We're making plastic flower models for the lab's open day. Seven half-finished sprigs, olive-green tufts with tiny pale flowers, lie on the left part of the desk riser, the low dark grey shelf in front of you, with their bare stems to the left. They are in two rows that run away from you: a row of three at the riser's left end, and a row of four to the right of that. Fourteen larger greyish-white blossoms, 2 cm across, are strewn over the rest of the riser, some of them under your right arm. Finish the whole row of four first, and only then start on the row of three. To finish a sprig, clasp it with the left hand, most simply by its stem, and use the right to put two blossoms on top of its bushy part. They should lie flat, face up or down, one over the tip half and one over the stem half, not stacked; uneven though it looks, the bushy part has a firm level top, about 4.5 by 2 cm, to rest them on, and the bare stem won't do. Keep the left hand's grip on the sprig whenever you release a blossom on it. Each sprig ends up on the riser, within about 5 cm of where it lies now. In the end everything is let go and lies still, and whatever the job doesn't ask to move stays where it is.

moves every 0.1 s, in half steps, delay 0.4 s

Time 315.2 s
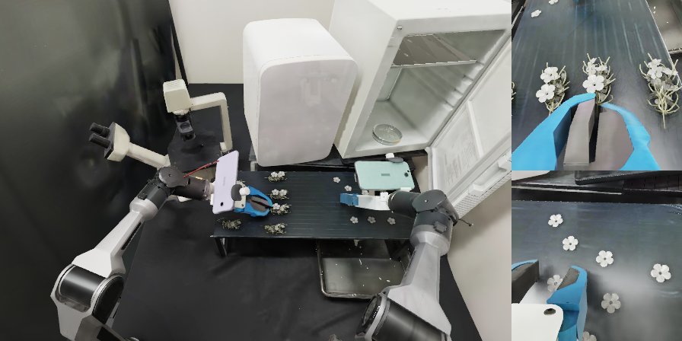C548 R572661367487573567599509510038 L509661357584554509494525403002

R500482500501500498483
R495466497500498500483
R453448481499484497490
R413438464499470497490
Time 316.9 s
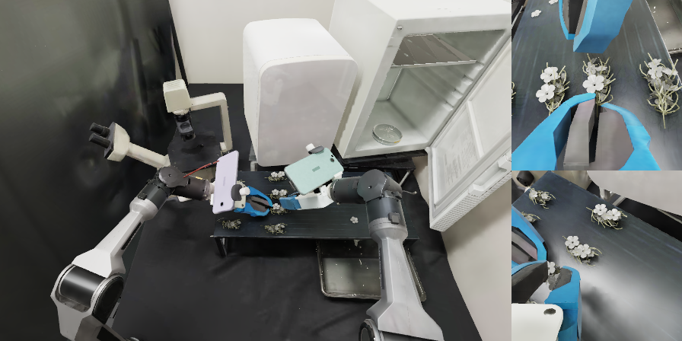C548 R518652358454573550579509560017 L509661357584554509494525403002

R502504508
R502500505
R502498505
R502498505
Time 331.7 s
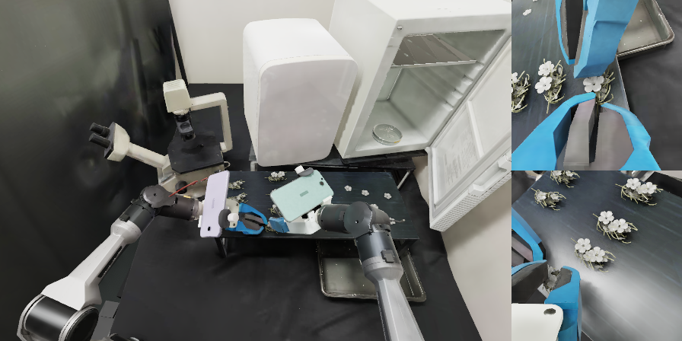C548 R513656344456573552582508557017 L505662342585553507488532406002

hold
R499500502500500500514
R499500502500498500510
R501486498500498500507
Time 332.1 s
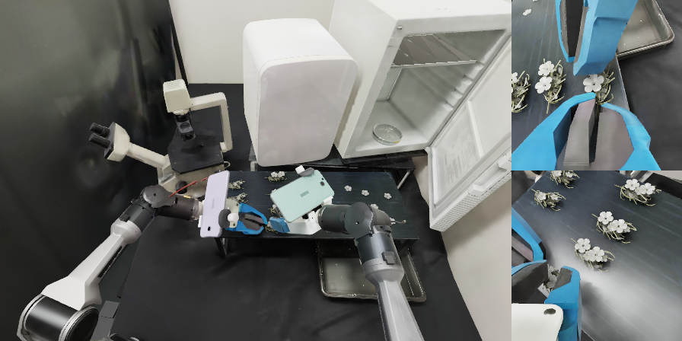C548 R513656344456573552582508557017 L505662342585553507488532406002

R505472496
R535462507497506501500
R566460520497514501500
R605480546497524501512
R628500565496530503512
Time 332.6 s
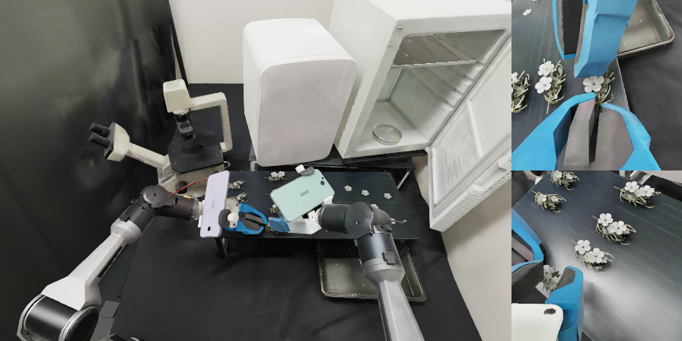C548 R513654345456573553582508557027 L505662342585553507488532406002

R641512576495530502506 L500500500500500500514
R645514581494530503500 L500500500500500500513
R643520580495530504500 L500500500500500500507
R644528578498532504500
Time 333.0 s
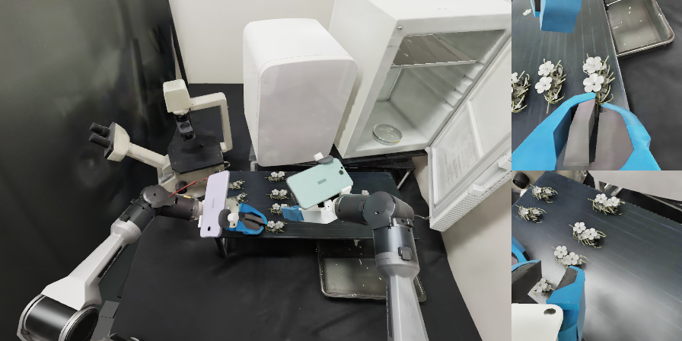C548 R528647352464572559588507546038 L505662342585553507488532406002

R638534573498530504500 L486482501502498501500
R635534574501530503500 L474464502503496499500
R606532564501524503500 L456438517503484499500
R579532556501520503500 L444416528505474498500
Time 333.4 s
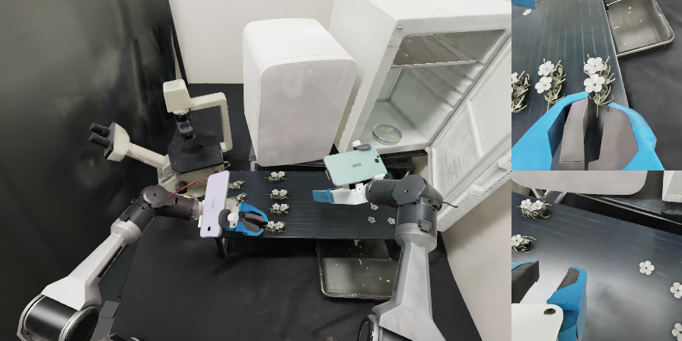C548 R553650365475573563595508528038 L505662342585553507488532406014

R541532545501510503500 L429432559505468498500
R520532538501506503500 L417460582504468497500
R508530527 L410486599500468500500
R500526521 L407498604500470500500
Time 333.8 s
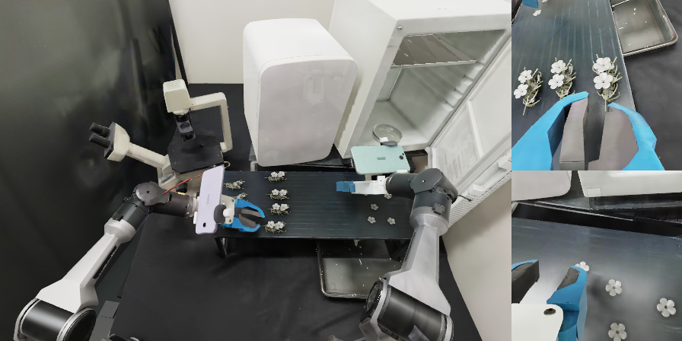C548 R571656375484573566599508515038 L500654345584552513494532406014

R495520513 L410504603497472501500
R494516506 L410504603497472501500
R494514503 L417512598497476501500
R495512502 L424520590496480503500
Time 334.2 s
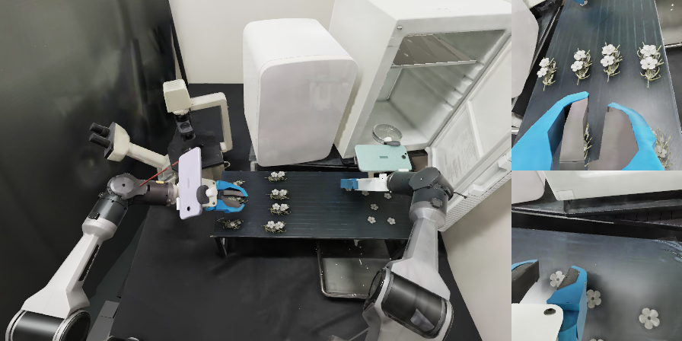C548 R575659380487573567599508511038 L487648360581551529511535407014

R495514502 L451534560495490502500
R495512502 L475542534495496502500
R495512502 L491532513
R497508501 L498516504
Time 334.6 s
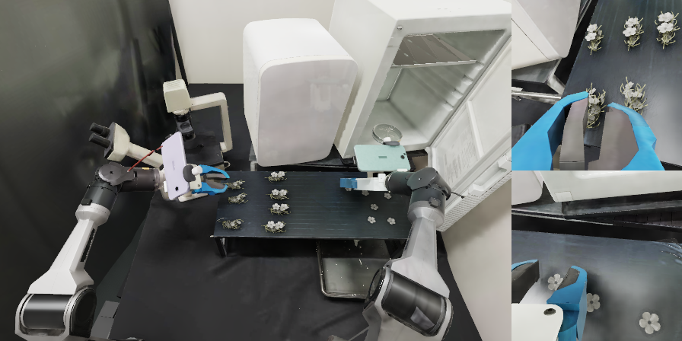C548 R575660381487573567599508511038 L473649376577551539524534409014

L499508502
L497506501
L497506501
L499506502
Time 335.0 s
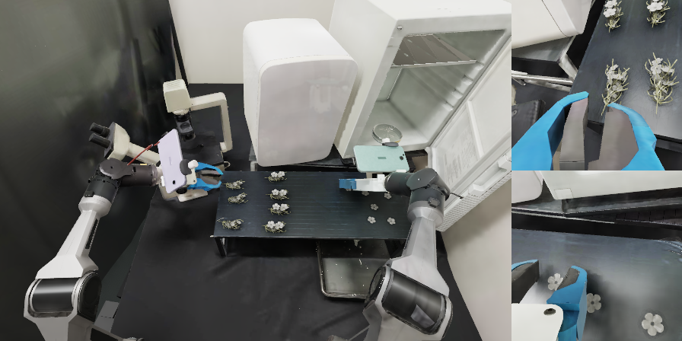C548 R574661381486573567599509511038 L470654381576553539525532408014

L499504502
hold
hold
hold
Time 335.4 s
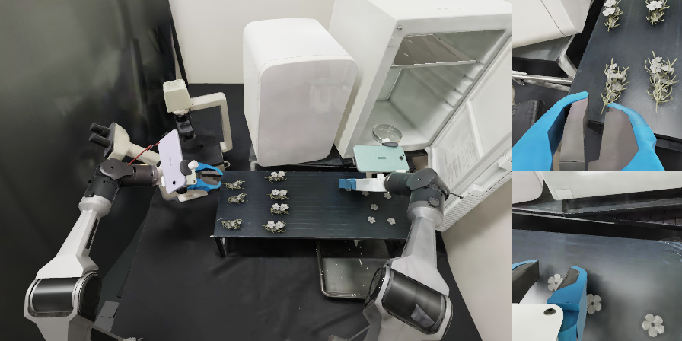C548 R574661381485573567599509511038 L470655380576553539525531408014

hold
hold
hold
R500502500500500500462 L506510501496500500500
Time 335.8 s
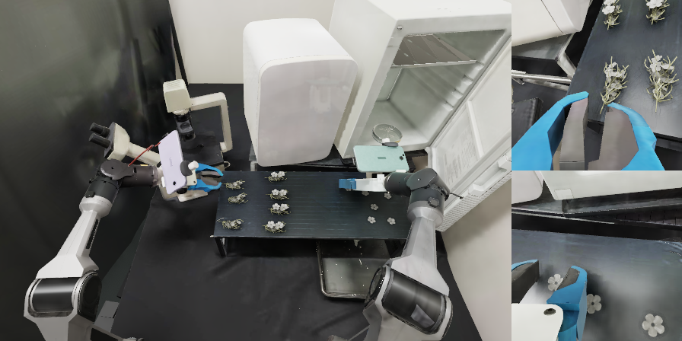C548 R574661381485573567599509511038 L470655381576553539525531408014

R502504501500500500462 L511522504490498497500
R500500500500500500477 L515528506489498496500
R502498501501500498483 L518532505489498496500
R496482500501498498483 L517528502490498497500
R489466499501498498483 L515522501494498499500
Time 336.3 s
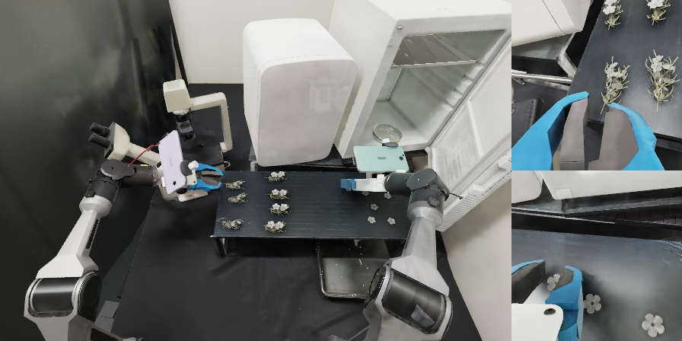C548 R574661381485573567599510511018 L470656381576553539525531408014

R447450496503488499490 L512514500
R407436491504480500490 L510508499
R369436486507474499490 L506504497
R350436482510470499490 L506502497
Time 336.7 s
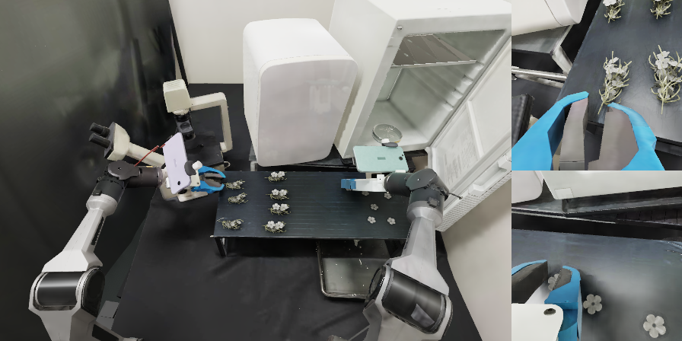C548 R573661381485573567599510512018 L472660382576554537527526407014

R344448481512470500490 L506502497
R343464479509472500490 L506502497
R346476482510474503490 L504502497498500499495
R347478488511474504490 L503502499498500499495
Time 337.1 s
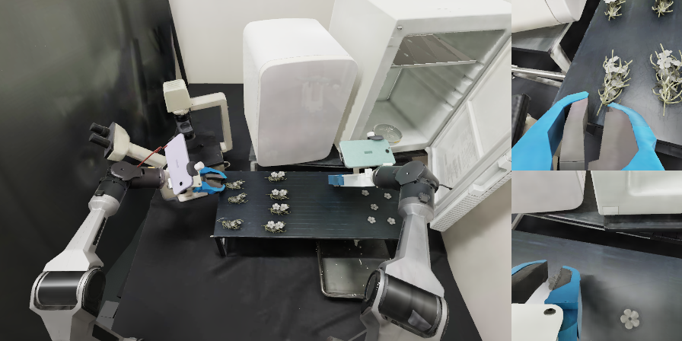C548 R555653381476571566596509525018 L472661382575554538527526407014

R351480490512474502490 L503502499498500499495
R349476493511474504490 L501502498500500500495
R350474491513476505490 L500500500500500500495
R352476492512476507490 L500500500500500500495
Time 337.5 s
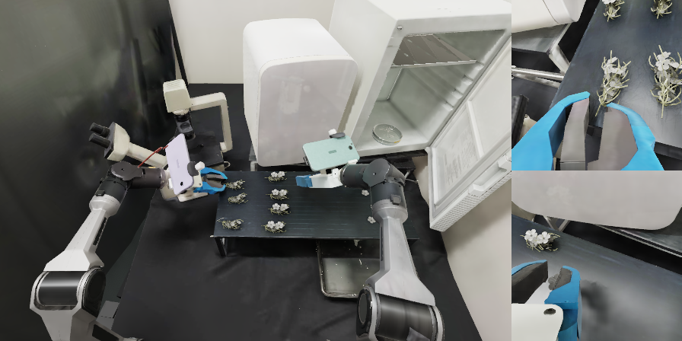C548 R528652377464569562590510542018 L473661382576554537527526407010

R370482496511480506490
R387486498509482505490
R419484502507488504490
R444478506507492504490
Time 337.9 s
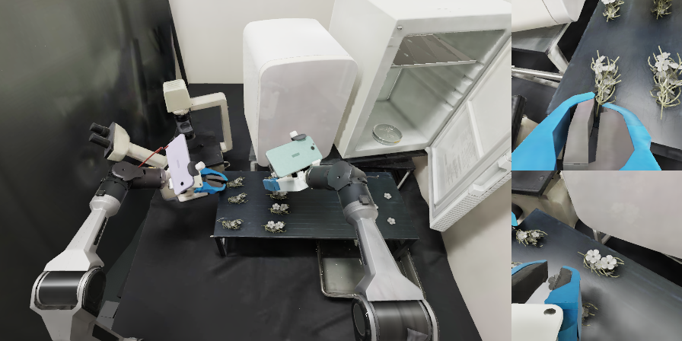C548 R502651375452566558581508557018 L473661382576554537528525407002

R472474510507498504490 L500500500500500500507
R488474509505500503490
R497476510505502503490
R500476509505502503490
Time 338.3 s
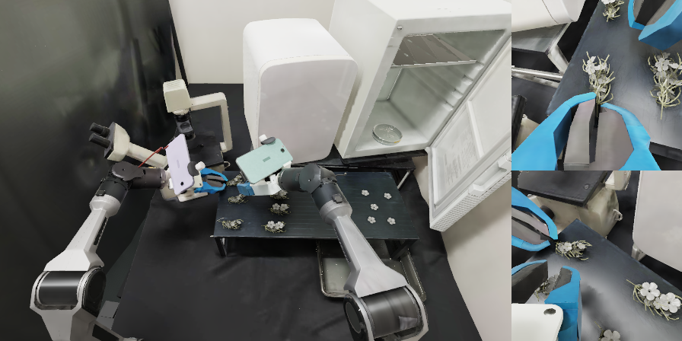C548 R486653373446565554575508566018 L473661382576554537528525407001

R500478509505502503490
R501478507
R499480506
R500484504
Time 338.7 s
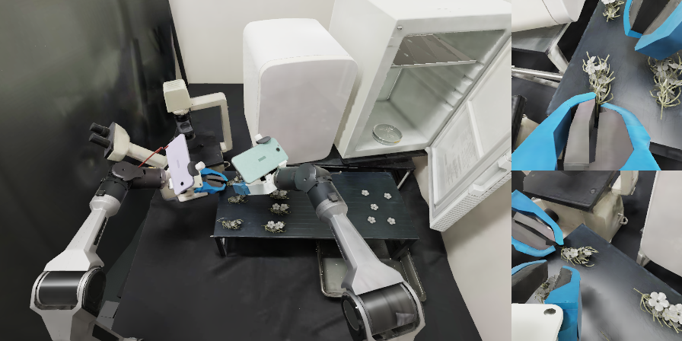C548 R485653373445564554574508566018 L473661382576554537528525407002

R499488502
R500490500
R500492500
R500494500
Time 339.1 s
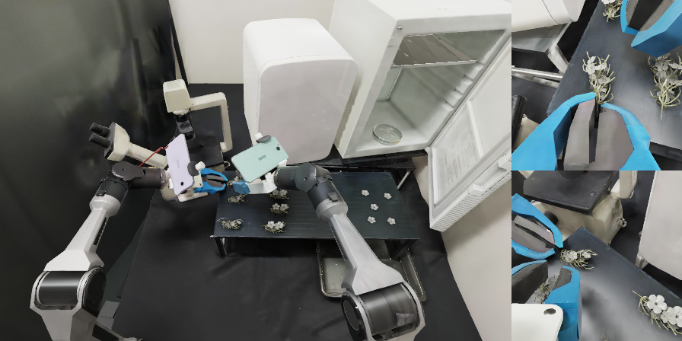C548 R485651374445563555575508566018 L473661382576554537528525407002

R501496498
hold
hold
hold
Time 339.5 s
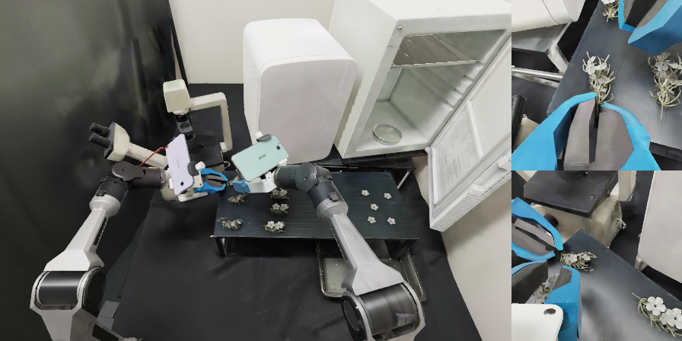C548 R485651375445562555575508566018 L473661382576554537528525407002

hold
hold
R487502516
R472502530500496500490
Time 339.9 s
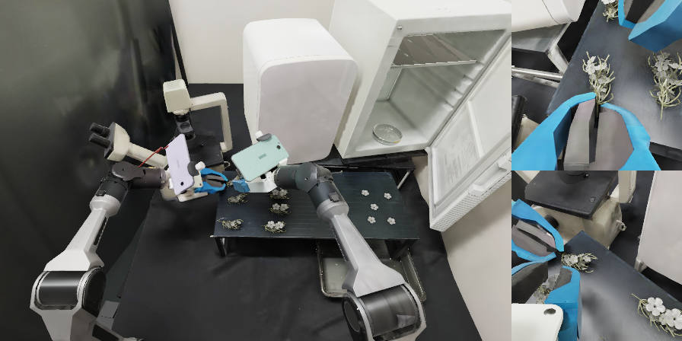C548 R485650375445562556575508566018 L473661382576554537528525407002

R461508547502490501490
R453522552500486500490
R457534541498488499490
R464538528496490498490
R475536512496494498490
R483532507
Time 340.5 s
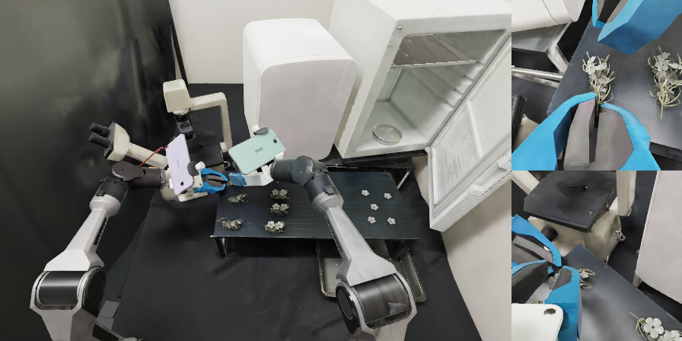C548 R480648382442560556573508567018 L473661382576554537528525407002

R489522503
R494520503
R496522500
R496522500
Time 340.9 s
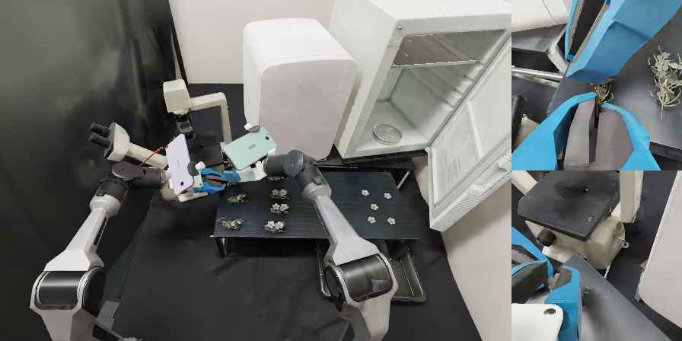C548 R476652386441560554571508570018 L473661382576554537528525407002

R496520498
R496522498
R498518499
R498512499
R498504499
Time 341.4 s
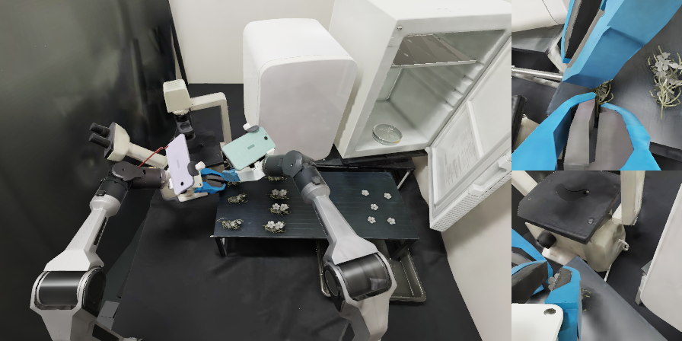C548 R475652386440560554571508570018 L473661382576554537528525407002

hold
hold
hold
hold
